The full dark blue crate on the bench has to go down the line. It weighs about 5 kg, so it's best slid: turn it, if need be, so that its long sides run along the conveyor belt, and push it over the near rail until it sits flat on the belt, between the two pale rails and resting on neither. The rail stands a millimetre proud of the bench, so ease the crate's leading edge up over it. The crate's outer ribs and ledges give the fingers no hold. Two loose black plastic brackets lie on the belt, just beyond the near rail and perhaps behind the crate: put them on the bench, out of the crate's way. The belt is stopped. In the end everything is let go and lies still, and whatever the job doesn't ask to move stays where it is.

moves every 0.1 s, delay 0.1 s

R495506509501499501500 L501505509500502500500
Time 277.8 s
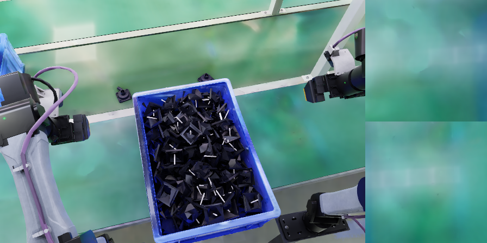C558 R600658370494589545599499516093 L423657340493589544599499516093

R489512517502498503500 L501511517500503500500
R483519528504495503500 L501517527501505500500
R478523535505492504500 L501520535501506501500
R477521538507490504500 L502518538503507501500
R476519540508489504500 L502517540504507501500
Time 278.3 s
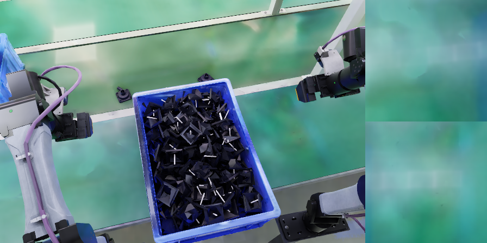C558 R597664376491589546598499521093 L423663346496591542599498513093

R474518541509487504500 L501516540504507501500
R474517540509486504500 L502516539504507501500
R473519540509485504500 L503517540504508501500
R473518540509485504500 L504517540504509501500
R473518539509485504500 L504517540504509501500
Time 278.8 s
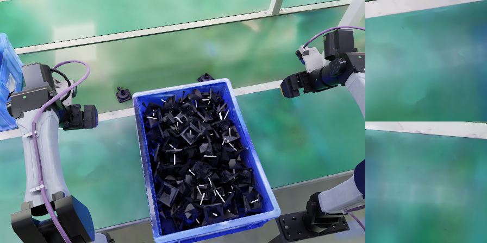C558 R590674390483585549595500533093 L423671358498590543600499508093

R472518539509484504500 L504517540504509501500
R472519539509484505500 L504516541505509501500
R472518538509484505500 L504513540505509500500
R471519537508484505500 L505512542506509500500
R470519537508484505500 L505510544506509500500
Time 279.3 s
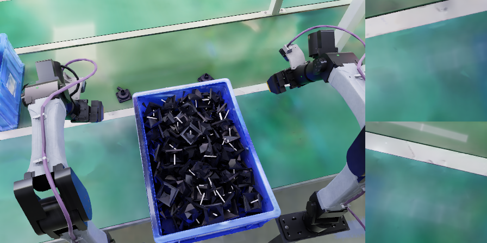C558 R582683404472581552589501546093 L424682370501591542600498501093

R470518536508484505500 L505506545508509501500
R469515538509484506500 L505505545508510501500
R469510540511484506500 L506506545508510501500
R468505540512484507500 L507507544507510501500
R467505539512483507500 L508508544507510500500
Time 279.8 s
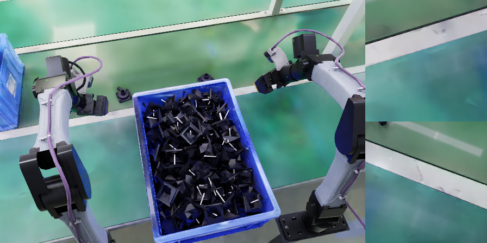C558 R575696416462578549581503559093 L424690383504590543600498493093

R465507538511483507500 L509509544506509500500
R466508537510483507500 L509509543507509500500
R464510534510483508500 L512510542506509500500
R463511532509483508500 L514512541506510500500
R463511529509484508500 L514511541506510500500
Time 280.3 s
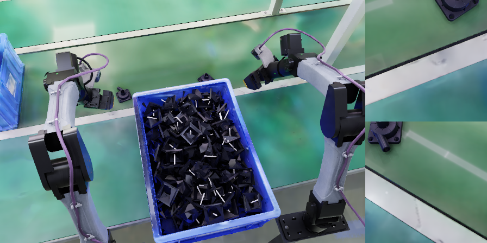C558 R566704429450572548571503571093 L426698396508590543599498486093

R460512527509483508500 L516513540506510500500
R458512523509483509500 L518513539506510500500
R459511521508484509500 L519512536506509499500
R468505514507487507500 L516506528506508499500
R471503510506488507500 L515504524506507499500
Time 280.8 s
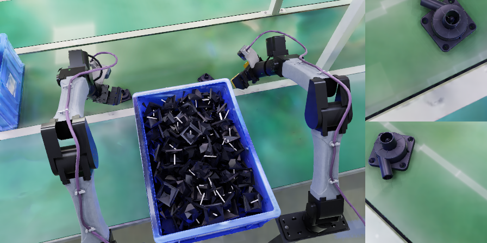C558 R554713438438566543559503580093 L431706407512589544598498478093

R474500508506489506500 L514502522506506500500
R474501508506490506500 L515502523506506500500
R475504505504490506500 L515503521505506500500
R479503503503492505500 L512501518504505499500
R481501503503493505500 L510499516504505499500
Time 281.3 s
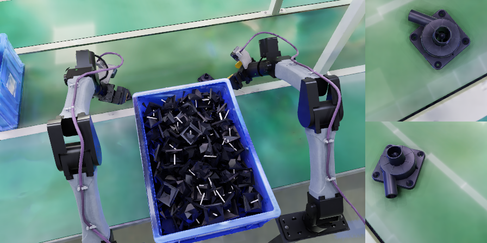C558 R548716440432562540553503585093 L434710411513588545597498475093

R483499502503493504500 L510499515504505499500
R482499502504493504500 L511500514504505499500
R481501502504493504500 L512502514504505499500
R483501501503494504500 L512501513504505500500
R484502501502494504500 L511499513504504500500
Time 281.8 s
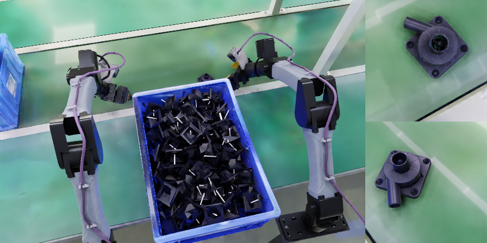C558 R545717441430560539550502586093 L435711413514588546596498473093

R485501501502494504500 L511499513504504500500
R487499501503494504500 L509498512504504500500
R488498501503495504500 L507498512504504500500
R489498501502495503500 L506497511504503500500
R489499500502495503500 L506497511504503500500
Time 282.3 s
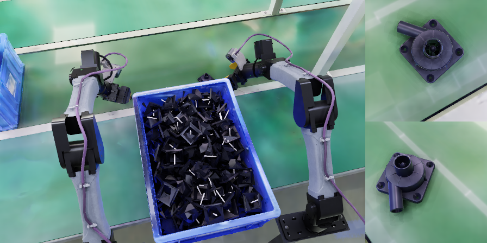C558 R544718441429559539549502587093 L437712414515588546596498472093

R489499500502495503500 L506497511503503499500
R491500498501496502500 L506497510503503499500
R494499499501498502500 L506498508503503499500
R498498501 L505499503
R500498502 L503500502
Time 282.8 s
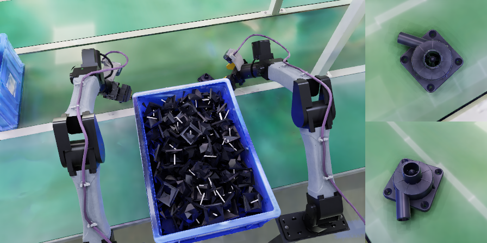C558 R541718441426557536545502589093 L438711416516586548596499471093

hold
hold
hold
hold
L499502499
L499502499
L499502499
L499502499
L499502499
L499501499
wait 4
R492505500499497499500 L502509504498500501500
R483510501499494499500 L506518508
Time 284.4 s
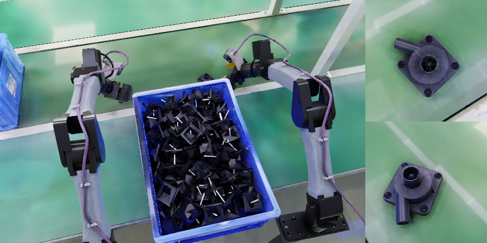C558 R541717441426556537545501589093 L438711417517586549595499469093

R473516503499493499500 L508526514497500501500
R468520498498491499500 L510526515497500502500
R471519493497492499500 L509515515
R476515493497493499500 L506509511
R482511495498495499500 L502506508
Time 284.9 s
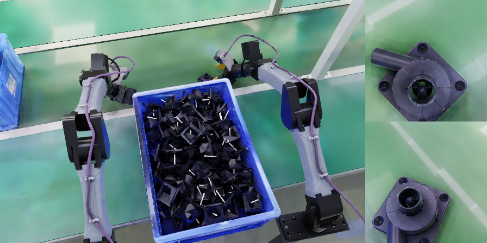C558 R532723444424556533540501592093 L442723421518588545594497467093

R485508498499496500500 L500505509
R487509496499496500500 L500506508
R488509495498496499500 L500504508
R488508495498497499500 L501502508
R489507496498497499500 L501500509501498502500
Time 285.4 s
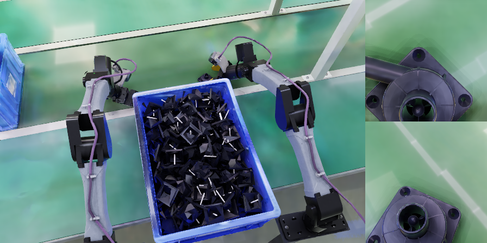C558 R528726446423556531538500593093 L442727423518588544594497467093

R490506495498497499500 L501499509501498502500
R492506495498498499500 L500501506501497502500
R493507494497498499500 L501502503500497502500
R494507494497498499500 L501503502499497501500
R494506495497498499500 L501503502499497501500
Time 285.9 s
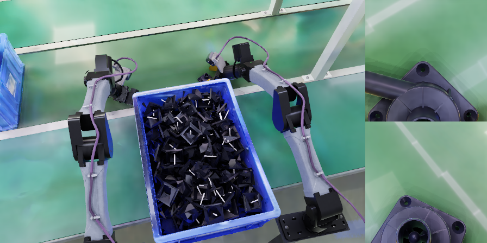C558 R525727446423555531537500593093 L443728425518587545594498466093

R495506494497499499460 L500502502499497501460
R496504494497499499460 L500503501499497501460
R496504493497499499460 L501503500499498501460
R497504493497499499460 L501502499499498501460
R497504493497499499460 L500502499499498501460
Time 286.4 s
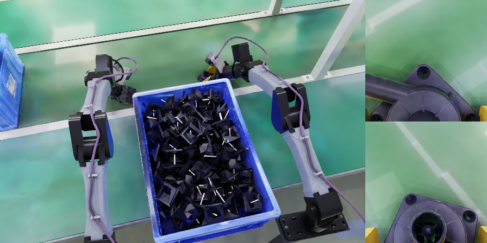C558 R525728447422555531537500593062 L443728426517587546595499467069

R497504494497499499460 L500502499499499501460
R499503495
R500503496 L500502499
R500503496 L500502499
R500503496
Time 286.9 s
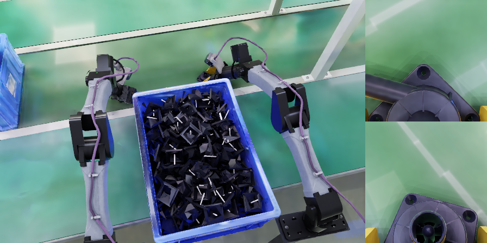C558 R524728446422556530536501593061 L443728426516587546595500469069

R500502497 L500502499
R499502497 L500502499
R499501498 L500502498
R500501499 L500501498
R500501499 L500501498
L500501498
L500501498
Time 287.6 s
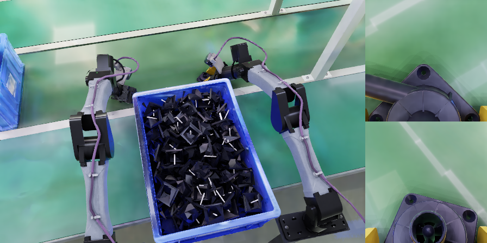C558 R524728445422556529536502593061 L443728426516587546595500469069

L500501498
L500501498
L500502498
L501501498
L500501498
L500502498
L500502498
L500502498
L500501498
L500501498
L500502498
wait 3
R502485504502501501490 L494481501503498500490
R505469508504501502490 L487460504506497500490
R512462510506503503490 L478452500508495500490
R519456512507505504490 L470444497510494501490
R525449515510506505490 L463436495512492501490
R522449516510506505490 L466437502514493501490
R525442522513507507490 L465432507517493502490
